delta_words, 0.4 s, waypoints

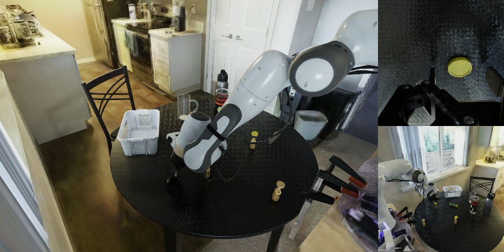R -76 705 653, -34 94 3, -7 0 -100, 69. Camera 722, 0 55 84, 100 -1 0

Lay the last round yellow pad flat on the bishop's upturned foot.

R left 1 down 1 tipaway 0 close 1
